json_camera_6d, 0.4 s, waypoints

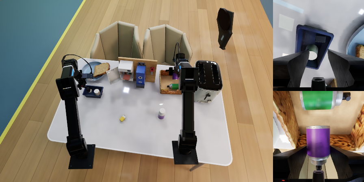R 307 -136 1264, 6 15 99, -100 -4 6, 47. L -389 -45 1221, 19 50 84, -15 -84 53, 38. Camera 1101, -3 -53 -84
{"right": {"position": [0.307, -0.136, 1.264], "rotation": [-0.049, 0.987, -0.151, -0.997, -0.039, 0.065], "gripper": 0.047}, "left": {"position": [-0.389, -0.045, 1.221], "rotation": [-0.970, 0.225, 0.087, -0.146, -0.836, 0.528], "gripper": 0.038}}

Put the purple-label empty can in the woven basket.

{"right": {"position": [0.299, -0.113, 1.297], "rotation": [-0.041, 0.955, -0.294, -0.998, -0.028, 0.049], "gripper": 0.002}, "left": {"position": [-0.389, -0.045, 1.221], "rotation": [-0.970, 0.225, 0.088, -0.146, -0.836, 0.529], "gripper": 0.039}}
